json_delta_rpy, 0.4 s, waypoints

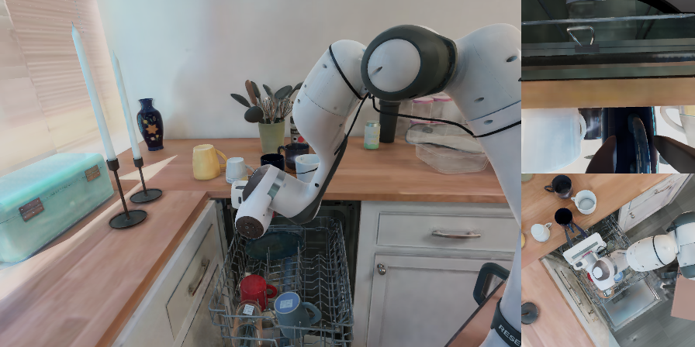R 707 13 46, 69 -72 -5, 73 69 2, 49. Camera -39 569 446, 76 -53 -38, -59 -80 -6

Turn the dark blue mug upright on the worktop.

{"arm": {"position": {"x": -30.3, "y": 29.4, "z": 16.6}, "rotation": {"roll": 0.5, "pitch": 0.2, "yaw": 0.2}, "grip": 1.00}}
